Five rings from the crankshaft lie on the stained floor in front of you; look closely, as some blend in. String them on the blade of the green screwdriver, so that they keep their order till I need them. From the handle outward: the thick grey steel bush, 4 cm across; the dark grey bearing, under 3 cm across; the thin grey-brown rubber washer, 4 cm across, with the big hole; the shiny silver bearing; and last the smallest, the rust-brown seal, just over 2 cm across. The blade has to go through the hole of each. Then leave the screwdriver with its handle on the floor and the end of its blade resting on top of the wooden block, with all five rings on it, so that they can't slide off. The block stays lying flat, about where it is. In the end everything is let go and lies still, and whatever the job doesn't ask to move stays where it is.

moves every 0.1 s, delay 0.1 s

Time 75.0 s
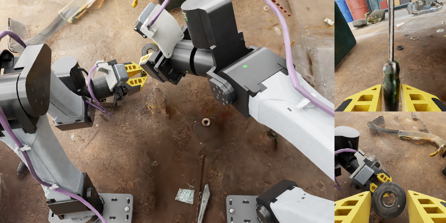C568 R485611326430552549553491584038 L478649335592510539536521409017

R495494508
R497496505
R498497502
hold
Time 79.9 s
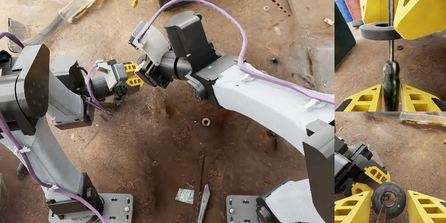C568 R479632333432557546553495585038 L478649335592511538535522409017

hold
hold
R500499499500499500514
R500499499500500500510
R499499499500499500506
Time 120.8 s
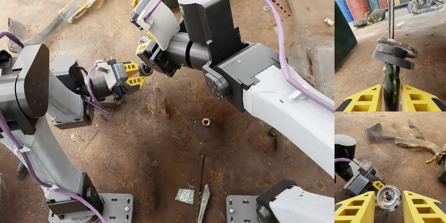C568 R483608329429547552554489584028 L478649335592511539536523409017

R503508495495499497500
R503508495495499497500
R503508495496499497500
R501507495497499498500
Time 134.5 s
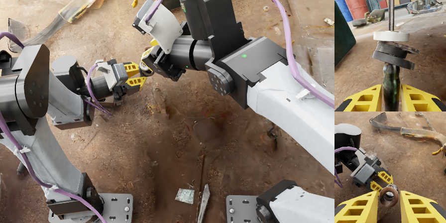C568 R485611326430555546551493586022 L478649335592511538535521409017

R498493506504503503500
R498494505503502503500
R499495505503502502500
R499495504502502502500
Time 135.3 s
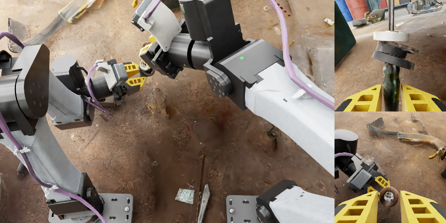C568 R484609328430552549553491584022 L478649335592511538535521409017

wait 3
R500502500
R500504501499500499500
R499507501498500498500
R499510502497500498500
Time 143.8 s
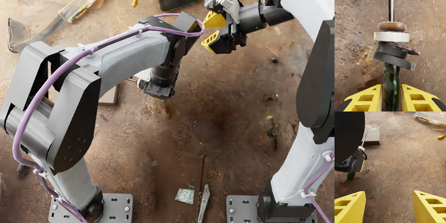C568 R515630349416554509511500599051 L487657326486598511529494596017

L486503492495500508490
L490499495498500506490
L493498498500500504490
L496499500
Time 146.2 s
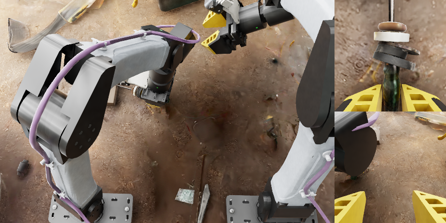C568 R515630349417554509511500599051 L483666325481598504526501597017

L509508494498502496490
L508507495498502497490
L505506496
L504505498
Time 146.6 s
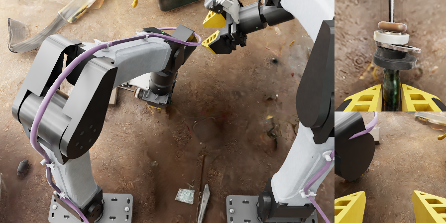C568 R515630349417554509511500599051 L485667324483598504527501596017

L503504498
L502504499
L502504499
L502503499
L502502499
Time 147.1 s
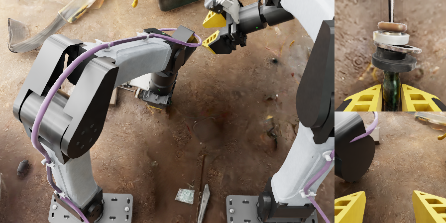C568 R515630349417554509511500599051 L485667324482598504527501596017

L502501499
L502500499
L502500499
L502500499
L502500499
L502500499
L502500499500500499516
L502500499500500499516
L502500499500500499513
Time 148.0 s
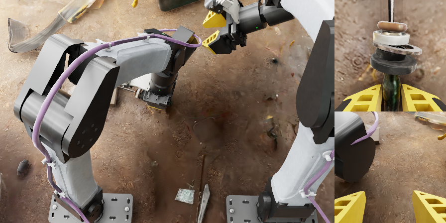C568 R515630349417554509511500599051 L486668323484599503527502596025

L496497502
L493495503502500504500
L493495503502500504500
L492483503502500504500
L492470502502500504500
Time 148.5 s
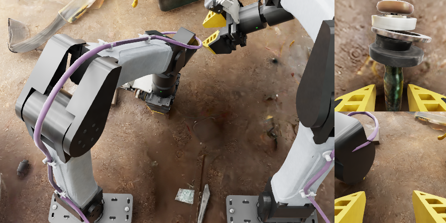C568 R515630349417554509511500599051 L487669322487599501528502596032

L487452496504503509500
L483435492507506513500
L478430486510510517500
L473435481510511521500
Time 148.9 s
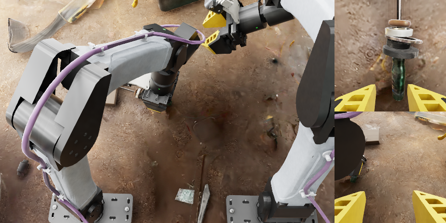C568 R515630349417554509511500599051 L485660321481598504531502595032

L471448480508510521500
L470458482506508521500
L473467487505506517500
L477472490504504514500
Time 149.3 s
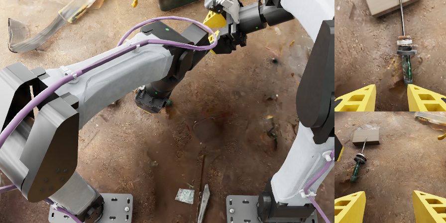C568 R515630349417554509511500599051 L481646316467593515541500591032

L482479493504502510500
L486483495503501507500
L489486497503500505500
L490487497502500503500
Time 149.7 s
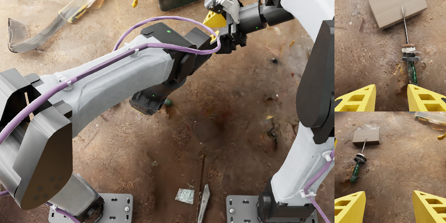C568 R515630349417554509511500599051 L478643314460590517544502590032

L491488497502500503500
L491488498503500503500
L492489498502499502500
L494493498
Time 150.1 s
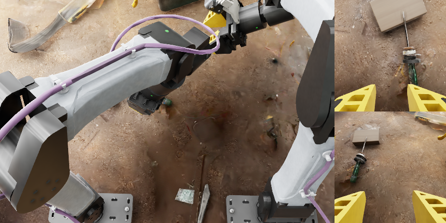C568 R515630349417554509511500599051 L477641314459589519544502590032

L497498499
hold
hold
hold
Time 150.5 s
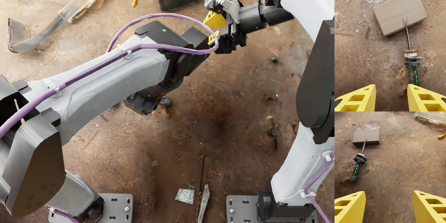C568 R515630349417554509511500599051 L475640313458589519544502590032

hold
hold
hold
hold
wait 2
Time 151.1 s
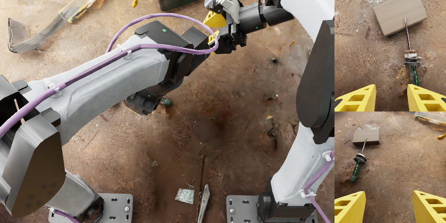C568 R515630349417554509511500599051 L475640313458589519544502590032

hold
hold
hold
hold
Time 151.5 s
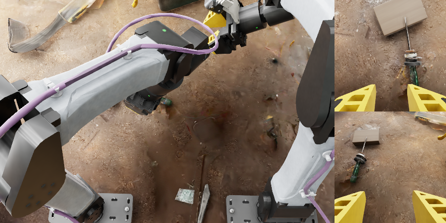C568 R515630349417554509511500599051 L475640313458589519544502590032

hold
hold
hold
hold
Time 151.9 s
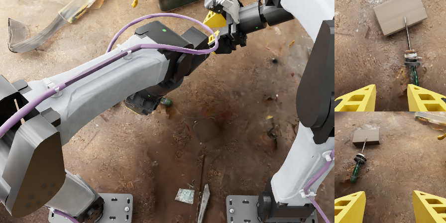C568 R515630349417554509511500599051 L475640313458589519544502590032

done
